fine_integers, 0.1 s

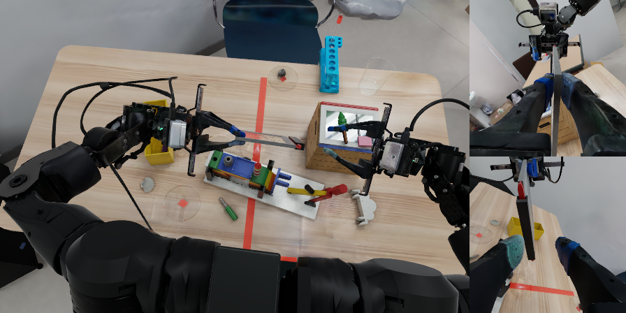R 273 -113 317, 13 99 -3, 86 -10 51, 31. L 250 44 333, -10 -99 10, -84 3 -54, 6. Camera -6 22 863, 38 5 -92, 13 -99 0
27345,-11332,31683,-10536,-15874,-16569,3094,25000,4424,33302,7378,-15394,16150,589

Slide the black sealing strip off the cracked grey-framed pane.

27256,-11061,32132,-9705,-16393,-16481,3022,25303,4796,33981,6633,-14775,16550,0
